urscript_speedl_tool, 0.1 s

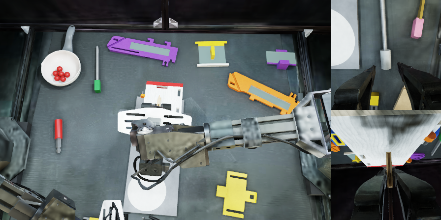R -23 687 259, 5 82 57, -100 0 8, 8. L -110 823 -22, 23 97 1, 1 0 -100, 34. Camera 868, -1 94 35, 100 1 0

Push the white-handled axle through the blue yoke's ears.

speedl(in_tool([0.000, 0.000, 0.000, 0.00, 0.00, 0.00]), a=5) # right
rq_move(255) # right
speedl(in_tool([0.002, 0.002, 0.063, 0.00, 0.00, 0.00]), a=5) # left
rq_move(106) # left
